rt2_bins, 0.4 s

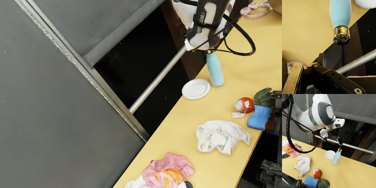R 650 -321 326, 18 -53 -83, 91 40 -6, 88. Camera 310 365 743, 69 -44 -58, -72 -52 -46

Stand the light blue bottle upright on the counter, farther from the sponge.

0 128 122 93 100 108 133 1
